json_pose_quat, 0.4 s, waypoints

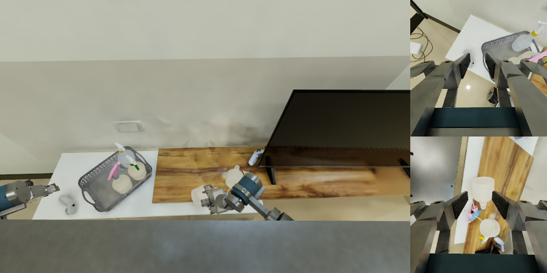R 345 -10 159, 34 21 -92, 89 24 38, 53. L 335 617 272, 43 26 -87, 51 -86 -1, 34. Base. Camera 53 0 1041, 59 0 -81, 0 -100 0
{"right": {"position": [0.345, -0.010, 0.159], "rotation": [0.073, 0.584, 0.786, 0.190], "gripper": 0.053}, "left": {"position": [0.335, 0.617, 0.272], "rotation": [0.071, -0.932, -0.253, -0.249], "gripper": 0.034}, "base": [0.000, 0.000, 0.000]}

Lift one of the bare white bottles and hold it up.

{"right": {"rotation": [0.073, 0.585, 0.785, 0.190], "gripper": 0.054}, "left": {"rotation": [0.071, -0.932, -0.253, -0.248], "gripper": 0.035}, "base": [0.009, -0.007, 0.033]}
